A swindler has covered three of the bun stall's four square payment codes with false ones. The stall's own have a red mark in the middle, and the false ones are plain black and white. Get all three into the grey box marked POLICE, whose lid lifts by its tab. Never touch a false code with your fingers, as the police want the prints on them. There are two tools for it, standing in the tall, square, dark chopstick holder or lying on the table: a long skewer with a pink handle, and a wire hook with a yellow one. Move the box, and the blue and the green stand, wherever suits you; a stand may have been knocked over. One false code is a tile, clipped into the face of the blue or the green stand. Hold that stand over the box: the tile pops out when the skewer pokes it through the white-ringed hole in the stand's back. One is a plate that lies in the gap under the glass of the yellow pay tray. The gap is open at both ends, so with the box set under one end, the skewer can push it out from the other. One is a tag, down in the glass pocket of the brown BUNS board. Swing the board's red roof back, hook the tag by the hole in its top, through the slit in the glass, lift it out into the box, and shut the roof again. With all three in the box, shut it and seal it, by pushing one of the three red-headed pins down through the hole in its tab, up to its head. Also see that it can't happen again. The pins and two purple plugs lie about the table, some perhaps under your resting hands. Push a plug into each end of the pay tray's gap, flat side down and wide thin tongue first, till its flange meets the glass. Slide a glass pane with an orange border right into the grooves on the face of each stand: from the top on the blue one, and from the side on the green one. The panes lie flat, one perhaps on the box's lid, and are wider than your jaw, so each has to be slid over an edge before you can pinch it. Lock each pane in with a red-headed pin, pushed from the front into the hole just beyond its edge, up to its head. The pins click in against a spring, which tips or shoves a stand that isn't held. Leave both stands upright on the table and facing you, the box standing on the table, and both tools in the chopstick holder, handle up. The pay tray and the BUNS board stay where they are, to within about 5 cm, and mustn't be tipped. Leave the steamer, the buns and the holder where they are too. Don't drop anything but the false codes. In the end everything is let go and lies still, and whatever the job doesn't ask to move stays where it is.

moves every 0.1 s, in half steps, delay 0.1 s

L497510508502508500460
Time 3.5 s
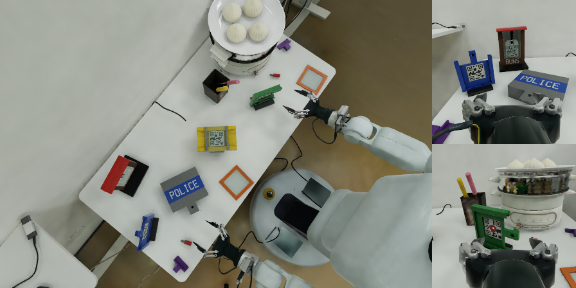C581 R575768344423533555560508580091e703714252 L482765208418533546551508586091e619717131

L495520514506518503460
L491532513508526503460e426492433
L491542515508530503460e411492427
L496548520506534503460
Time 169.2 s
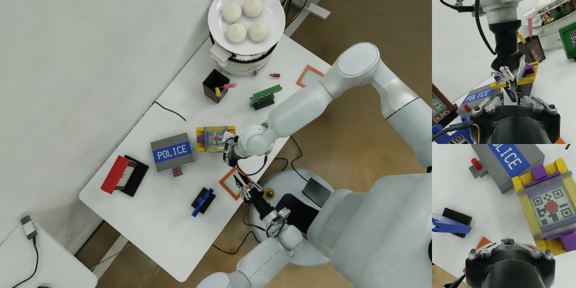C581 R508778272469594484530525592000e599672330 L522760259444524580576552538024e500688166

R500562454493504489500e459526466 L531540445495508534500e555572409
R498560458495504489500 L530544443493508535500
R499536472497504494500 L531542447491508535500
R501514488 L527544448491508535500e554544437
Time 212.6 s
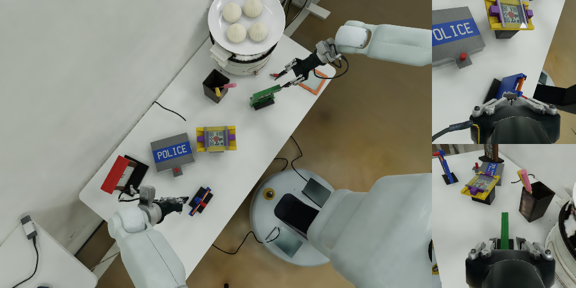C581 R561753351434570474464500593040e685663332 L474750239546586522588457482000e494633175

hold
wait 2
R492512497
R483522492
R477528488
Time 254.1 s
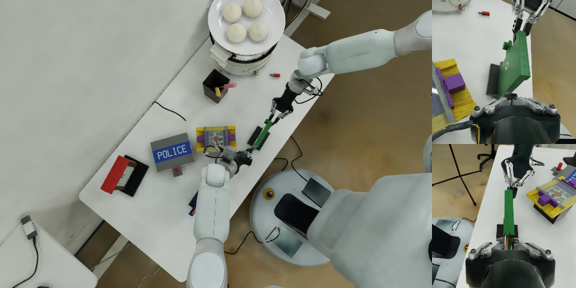C581 R556769311463573442416500554016e647650344 L539775289556570545581465452000e493661190

hold
R511492515 L497500494
R519484530 L491500487
R522480538 L484494480
R520484540 L480490480
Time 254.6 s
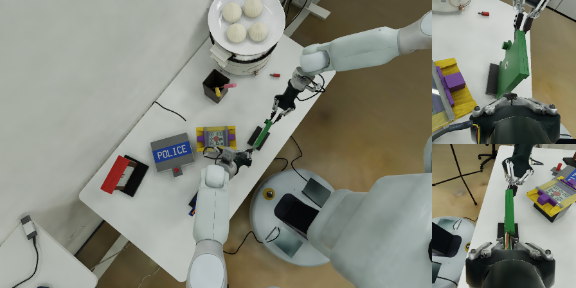C581 R558766314464573442416501554016e650649344 L539774288556569545581465452000e493661188

R517486534 L482490482
R510492523 L491496489
R505498511 L491494489
R502500504 L489490487
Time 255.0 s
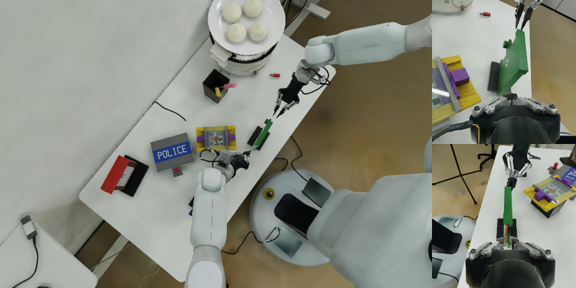C581 R561764319463573443416500554016e653648344 L536772285556569545581465452000e493659186

L485490489
L487492489
L489494489
L489494489
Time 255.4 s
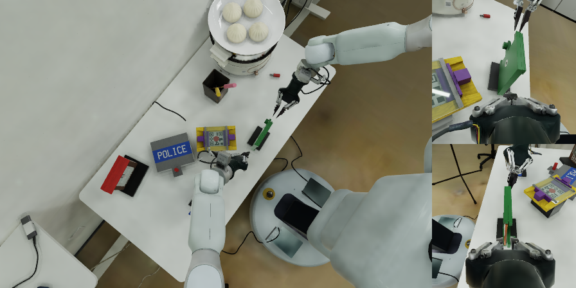C581 R561764319463573443416500554016e653648344 L534770284556569545581465452000e492657184

L489494489
L491496491
L495500493
L497504494e499506492
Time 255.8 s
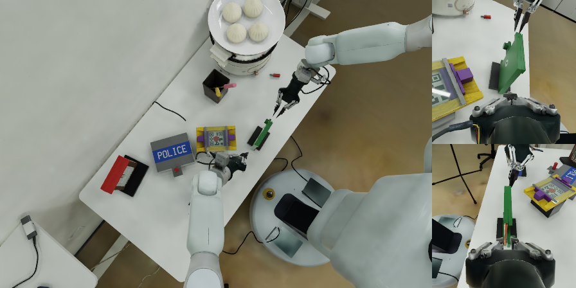C581 R561764320463573443416500554016e653648344 L533768283556569545581466452000e492656182

L497504494e499508494
L498502496
hold
hold
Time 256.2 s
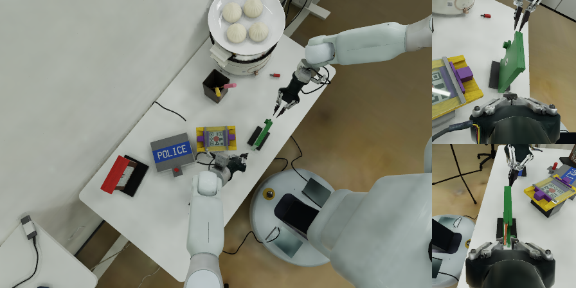C581 R561764320463573443416500554016e654648344 L533768283556569545581465452000e492657182

R506506517500510500514
R511514535500520500514
R519522552498530500510
R524526561498534500500
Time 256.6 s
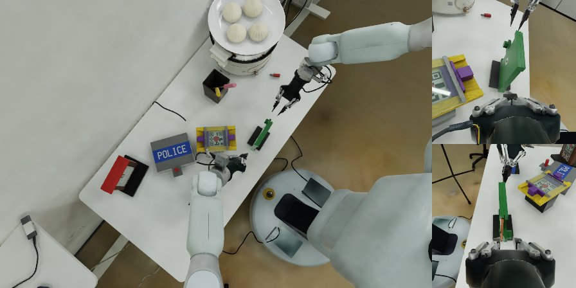C581 R561766326456573448423499564029e657649343 L533769282556570545581465452000e492657181

R528528565498536500500
R528528565498536500500
R528530565498536500500
R528528563500536500500
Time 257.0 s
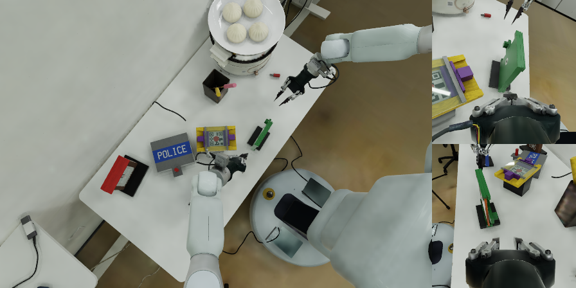C581 R565770339443572460442499581029e665651342 L533769282556570545581465452000e492657181

R530530563500536498500
R528528561498534500500
R528528563498534500500
R528528565498536500500
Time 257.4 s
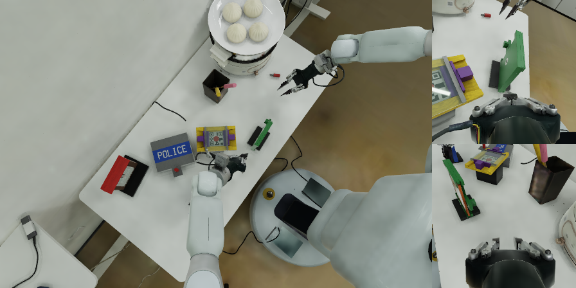C581 R569774351435571474461499592029e669652340 L533769282556570545581465452000e492657181

R526528563498536500500e500500500
R526530563498534500500e494498501
R517518534500518498500
R511514529500516498500
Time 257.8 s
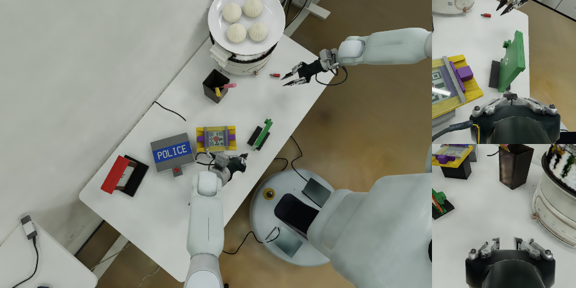C581 R574779364430571489485500599029e670653340 L533769282556570545581465452000e492657181

R513516535500522500500
R516520538500522500500
R512512519498512500500e485496505
R507508515498508500500e481494506
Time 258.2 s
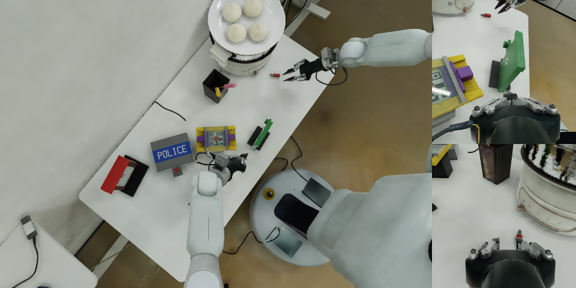C581 R577782371429571499499500600029e670654340 L533769282556570545581465452000e492657181

R504508518500510500500
R502508520502510500500
R507510513500508500500
R505508511498508500500
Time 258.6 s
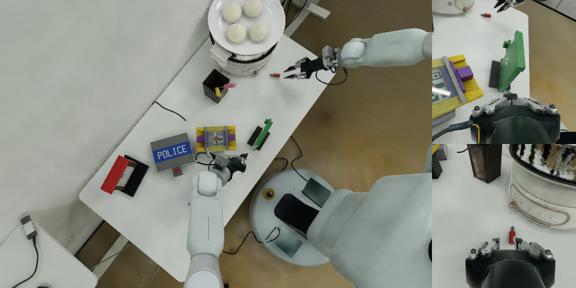C581 R577783375429570503504500600029e668653341 L533769282556570545581465452000e492657181

R505508513500508500500e484496504
R503506512500506500500e481494506
R503506510500506498500
R499502508
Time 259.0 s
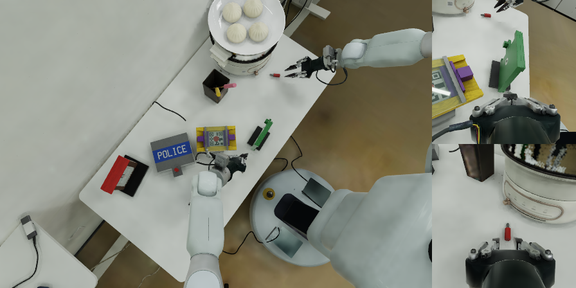C581 R579784378429570507510500600029e666653341 L533769282556570545581465452000e492657181

hold
R496502496
R496502496
R498502496
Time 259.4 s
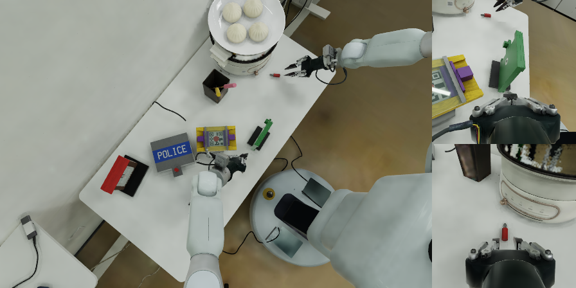C581 R578784378430571508511500599029e666653341 L533769282556570545581465452000e492657181

hold
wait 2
R492510501
R484518500
R478522502
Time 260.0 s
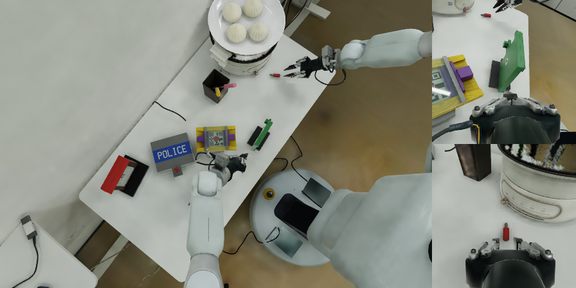C581 R578786378430571508512500599029e664654342 L533769282556570545581465452000e492657181

R478522504
R482520504e455508510
R488510503e463500507
R492510501
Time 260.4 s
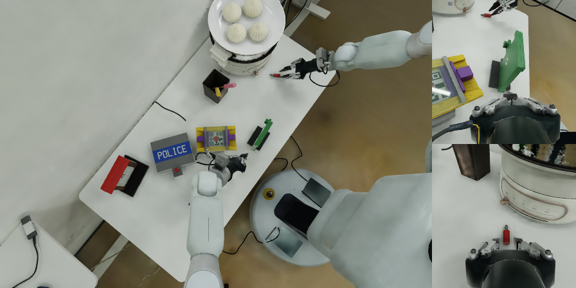C581 R574790378430571508512500599029e657656343 L533769282556570545581465452000e492657181

R489506507500498500500
R489510505
R488510503
R486510501e468504503
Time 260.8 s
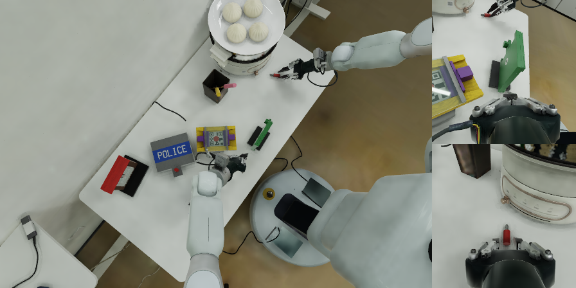C581 R572792378430571507511501599029e653657344 L533769282556570545581465452000e492657181

R490506503e466500503
R496504502500498500471
R498498504502500500471
R500498504502500500482
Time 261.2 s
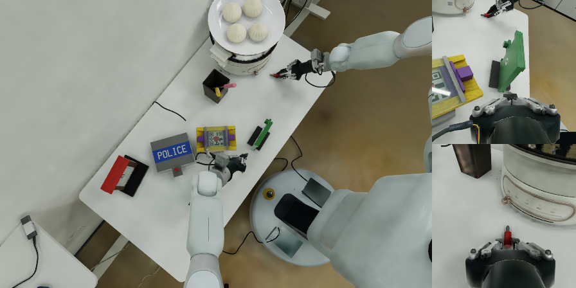C581 R570793378430571507511501599017e649657344 L533769282556570545581465452000e492657181

R500498500500498500487
R500498502500498500487
R500498504500500500487
hold
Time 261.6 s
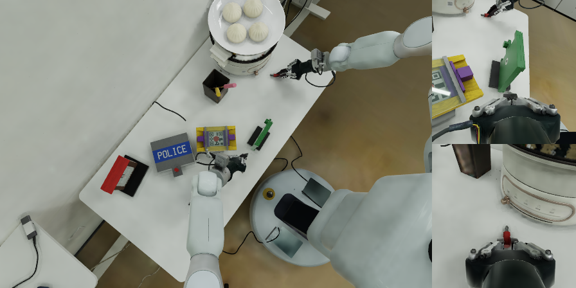C581 R571793379430571507511501599014e649657344 L533769282556570545581465452000e492657181

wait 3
R500482502 L497498512494492497500
R500464502 L494496522490484495500
R501446488502500504490 L493492533489478493500
R505436472502498504490 L488490537485472493500
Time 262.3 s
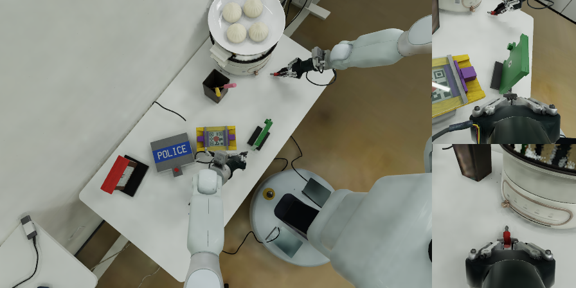C581 R570789378430571507510501599014e651654344 L532768285554570546583461461000e492657182

R504456476 L493492527490484497500
R503462470501500506490 L498494526492488497500
R507464448503498508490 L495496530488480495500
R510462441501498508490 L497494530490480495500
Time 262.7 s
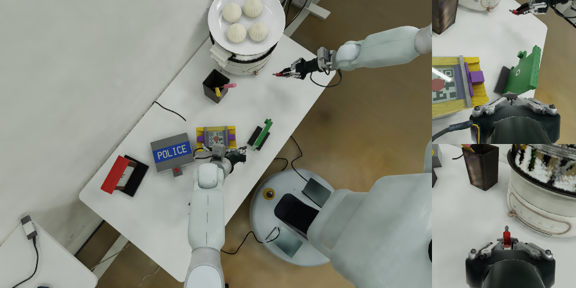C581 R571780372428569507508499600014e660647343 L531767291550573547586455478000e492657185

R506462440499498508490 L503496534488478495500
R504464436499498508490 L508496539485472493500
R504480458 L509496527490484495500e505484533
R504484458500504504490 L510498525490484495500e507480537
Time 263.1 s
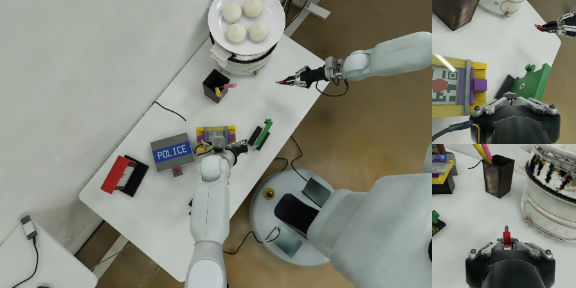C581 R572773360425565506506499600014e670644340 L532766298546575548586449497000e493658189

R503482446 L507502533484474494500
R501482424498504504490 L516502538482472494500
R499482430498508504490 L522502540483472492500
R501490426496510502490 L524502539485472493500e514494548
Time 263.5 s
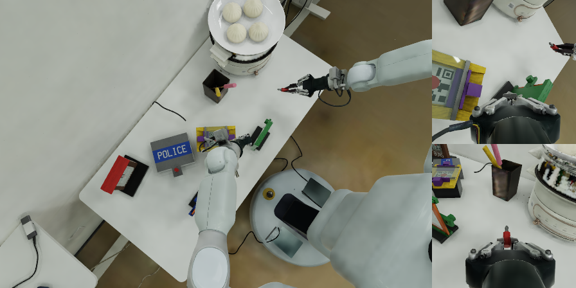C581 R573770350424564509510497599014e677644337 L534766304540578548582446520000e494657196

R499492426496510502490 L522504538485472493500e514494548
R499494424496512502490 L519506534482472494500
R500498420496514500490 L521504536483470492500
R500502416494516497490 L524504539485470493500
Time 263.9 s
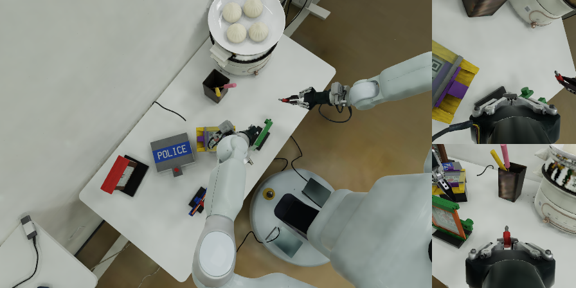C581 R573769338425564516519498598014e679646336 L539767312535582545571445544000e497658204

R496502415494516497490 L524506539485470493500e514554519
R494506415494518495490 L525506537483472492500e515568515
R494510413493518493490 L530504539485470491500
R494508435494508497490 L517500528492482495500
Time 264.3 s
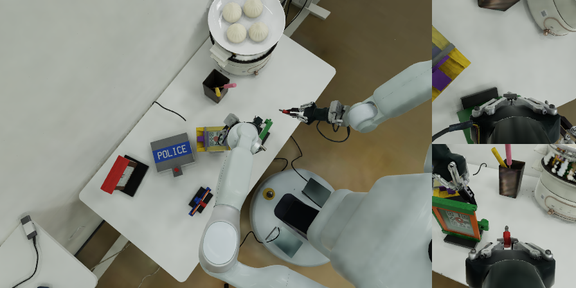C581 R572769325430566527535499594014e670648340 L544769318530586541557449565000e500666209

R493512445494508497490 L507500511e507544493
R492514457496516496490 L494502503e502548480
R485512442494512495490 L504500502
R492510459496504498490
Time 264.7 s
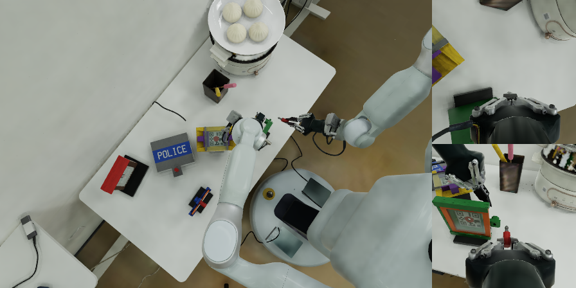C581 R571771317434568533544500590014e657653343 L546769321529587541553450569000e502674209

R489512473496504498490 Le505534486
R489514485498508498490 Le508548483
R483512484498506500490 L504500502
R491514487498506498490e454514500
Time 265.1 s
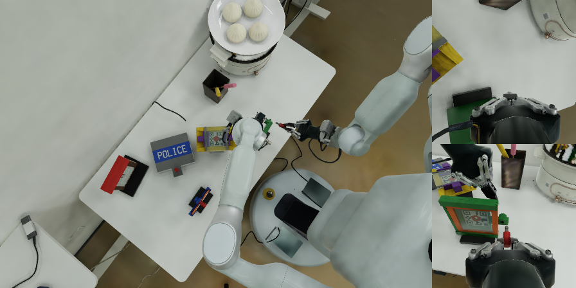C581 R569773312437569535549500587014e647658344 L546769321529586541553450569000e503679207

R491512489498506498490e456512500 L494500499e509546485
R489512487498504498490 Le514556481
R491512491498506500490
R493510491
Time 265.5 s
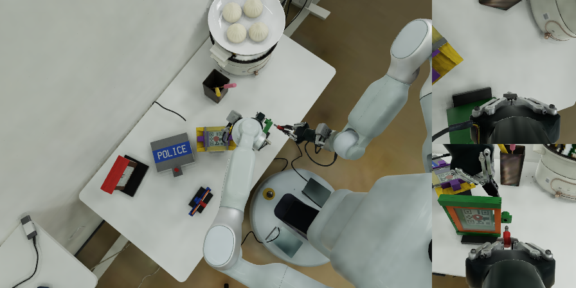C581 R567775311440571537553500585014e640660344 L546769321529586541552450569000e504683206

R497506494 L496498500
R500504498 Le509528491
Le507524493
hold
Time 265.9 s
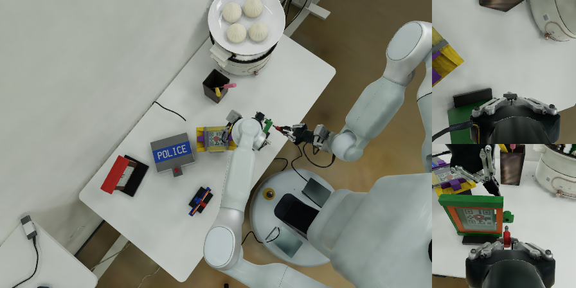C581 R566776310440571537553501585014e639662344 L546769321529587541553450569000e504685205

hold
hold
hold
hold
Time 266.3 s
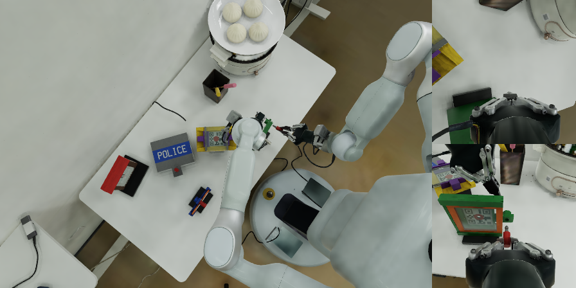C581 R567776310440571537553501585014e639662344 L546769321529587541553450569000e505686205

hold
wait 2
R496498502 L504508502
R491498505 L510514505
R487498507502502500490 L514520505
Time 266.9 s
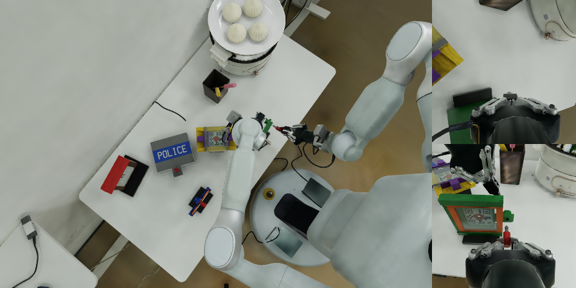C581 R566776310440571537554501584014e638662344 L547770321529586541553450569000e506688205

R487496509 L512520505e518534500
R489498505 L508518505e518536498
R496498504 L510510505
R496496504 L506508503
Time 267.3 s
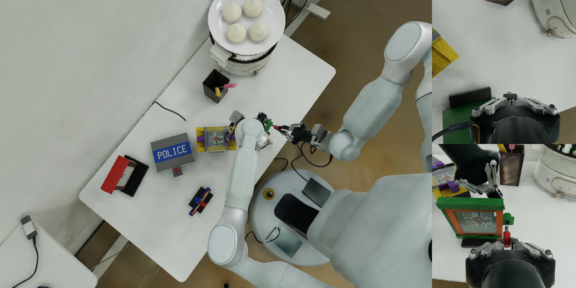C581 R565776311440571538554501584014e637662344 L548773322529587541553450569000e508692205

R498498502e490490501 L508508503
Re490490501 L510508503
L508506499
L507504495e505516492
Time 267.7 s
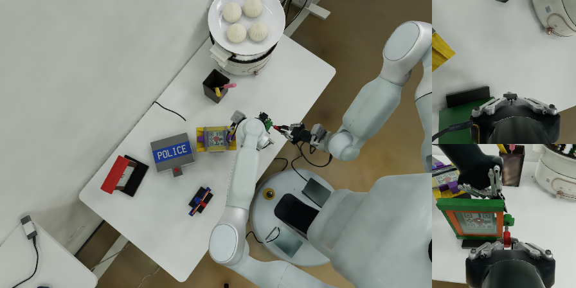C581 R564776311440571538554501584014e636661344 L550774322529587541553450569000e509694205

L506502497e505514492
L506500501
hold
hold
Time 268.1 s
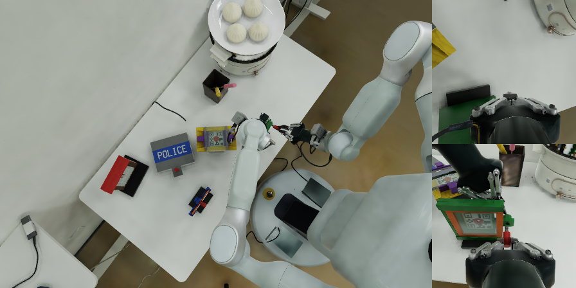C581 R564776311440571538554500584014e636661344 L551774321529587541553450569000e510695205

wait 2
R498500502
R495498506
R493498507
R491500507
R491500507
R489498505
